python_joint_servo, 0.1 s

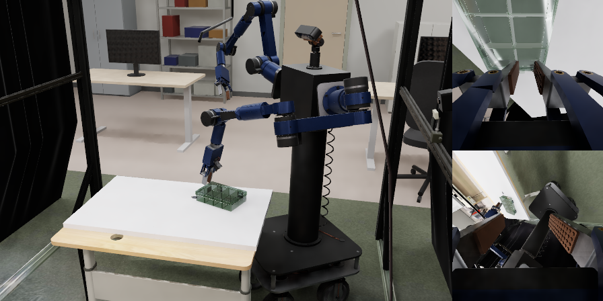R joints 91 62 119 21 91 -32, 190 -513 351, 15 68 -72, -75 -40 -53, 66. L joints 1 81 -60 86 -58 -10, 459 -6 97, 15 -22 -96, 82 57 -1, 23. Camera 980 1676 882, -32 -88 -34, -94 34 0
right.servo_j([1.592, 1.076, 2.070, 0.358, 1.594, -0.558])
right.gripper.move(0.066)
left.servo_j([0.018, 1.412, -1.048, 1.500, -1.016, -0.179])
left.gripper.move(0.023)

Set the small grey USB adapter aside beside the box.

right.servo_j([1.628, 1.066, 2.097, 0.354, 1.552, -0.567])
left.servo_j([0.017, 1.436, -1.008, 1.490, -1.017, -0.159])
left.gripper.move(0.024)
